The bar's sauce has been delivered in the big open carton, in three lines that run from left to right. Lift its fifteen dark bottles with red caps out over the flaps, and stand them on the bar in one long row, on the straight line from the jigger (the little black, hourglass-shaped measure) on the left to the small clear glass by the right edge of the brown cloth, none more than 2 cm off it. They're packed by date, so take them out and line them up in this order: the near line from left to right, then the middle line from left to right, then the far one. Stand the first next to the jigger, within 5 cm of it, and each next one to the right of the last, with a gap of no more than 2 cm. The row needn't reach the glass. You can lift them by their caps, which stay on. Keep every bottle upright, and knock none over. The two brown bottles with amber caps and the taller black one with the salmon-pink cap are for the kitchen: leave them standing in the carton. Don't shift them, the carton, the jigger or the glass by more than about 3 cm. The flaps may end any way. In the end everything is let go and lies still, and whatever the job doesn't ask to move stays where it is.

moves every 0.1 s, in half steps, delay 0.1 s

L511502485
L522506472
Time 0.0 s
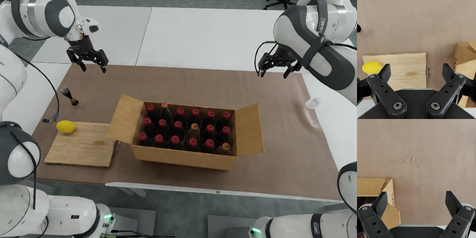C559 R596636379501600500599499488088e599580260 L408639393500600495599500486088e399582277

L540510449500502500500
L553512428500502500500
L550508424502502500500
L552506416504508500500
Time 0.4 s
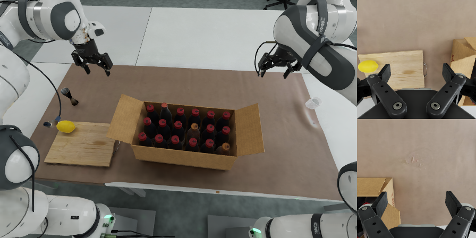C559 R596636379501600500599499488088e599580260 L414641387499600493599500483088e400581273

L552506414506514498500
L555508410506518498500
L559510407508524495500
L559512405508528495500
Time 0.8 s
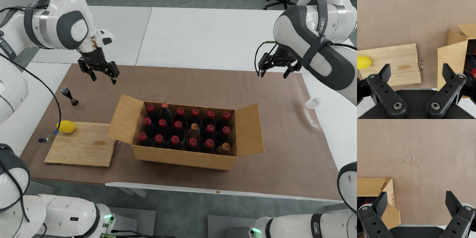C559 R596636379501600500599499488088e599580260 L423642377498600493597501475088e400579264

L555512410506530494500
L555512410506532494500
L556512412506534494500
L548510422506532494500
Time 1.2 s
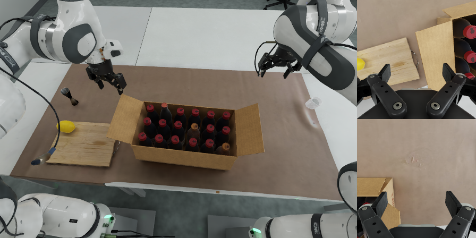C559 R596636379501600500599499488088e599580260 L431643365497600495592501460088e399579254

L550512422506532494500
L552514420506534494500
L545512430506530494500
L549516426508532493500
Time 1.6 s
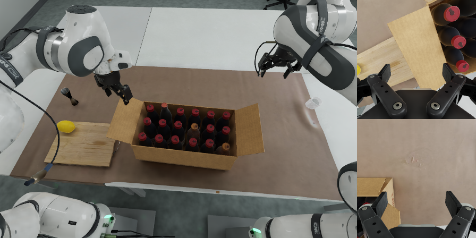C559 R596636379501600500599499488088e599580260 L439645355497600495584500446088e398580247

L550518424507534491500
L545518428505530492500
L544524424506530494500
L546528424506530494500
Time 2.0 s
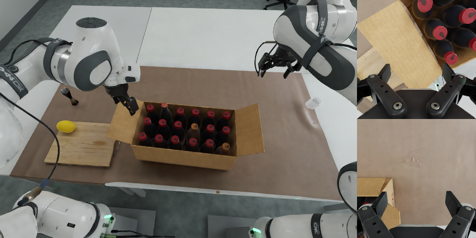C559 R596636379501600500599499488088e599580260 L447647346497600497575500433088e396581240

L548530424506530494500
L548542424506528494500
L545550426506528494500
L541554433505524492500
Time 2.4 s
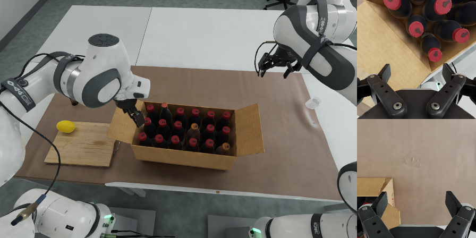C559 R596636379501600500599499488088e599580260 L455653336497600498564500423088e394582236

L526558448505518492500
L513556463504512494500
L504552476504508494500
L503544482504506494500
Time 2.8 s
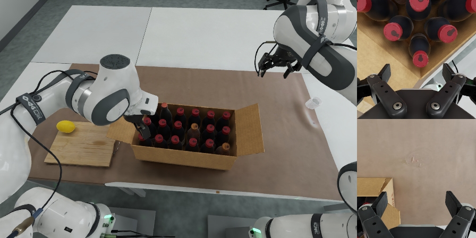C559 R596636379501600500599499488088e599580260 L459662331497600498558500419088e393582233

L503528486504504494500
L501522486504502494500
L501518488504502494500
L501518490504502494500
